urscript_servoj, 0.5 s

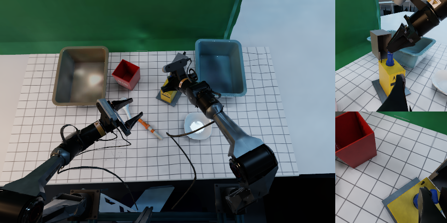R joints 23 106 -81 5 24 -3, 466 -69 164, 63 34 -70, 44 -90 -4, 15. L joints -11 84 -33 56 -55 -33, 321 73 207, 56 -82 -13, -82 -57 -1, 61. Camera 73 -32 878, 33 -2 -94, -3 -100 1
servoj([0.3943, 1.8544, -1.4220, 0.0832, 0.4214, -0.0440]) # right
rq_move(216) # right
servoj([-0.1963, 1.4733, -0.5717, 0.9803, -0.9593, -0.5714]) # left
rq_move(100) # left

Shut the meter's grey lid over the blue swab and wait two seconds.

servoj([0.3937, 1.7808, -1.3923, 0.0742, 0.4534, -0.0370]) # right
rq_move(152) # right
servoj([-0.4020, 1.5895, -0.8474, 0.8469, -0.5943, -0.5579]) # left
rq_move(82) # left
